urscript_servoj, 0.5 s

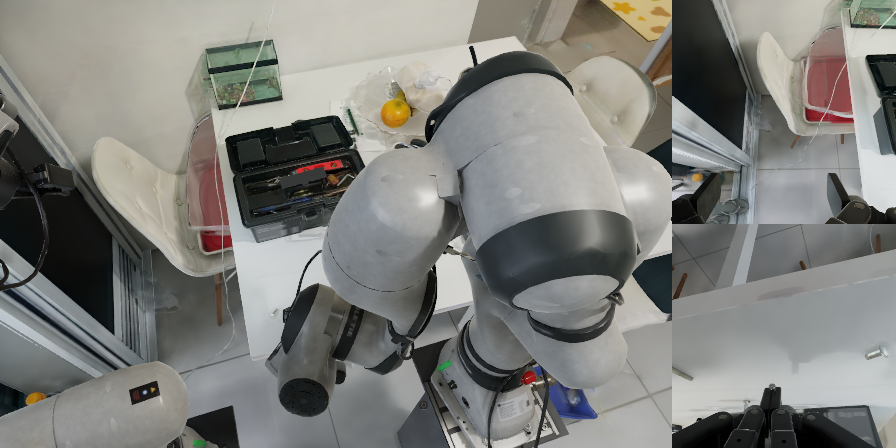R joints 102 10 -27 -159 -73 136 -20, 218 -36 51, 68 -21 -70, 30 96 0, 4. L joints 7 -64 4 -163 -3 128 11, 352 355 400, 50 -1 -86, -2 -100 0, 89. Camera -170 38 934, 53 -16 -83, -29 -96 0
servoj([1.7884, 0.1660, -0.4716, -2.7693, -1.2696, 2.3768, -0.3472]) # right
rq_move(243) # right
servoj([0.1228, -1.1253, 0.0663, -2.8367, -0.0464, 2.2300, 0.1954]) # left
rq_move(1) # left

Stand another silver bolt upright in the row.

servoj([1.7999, 0.1838, -0.4751, -2.7610, -1.2698, 2.3785, -0.3373]) # right
rq_move(255) # right
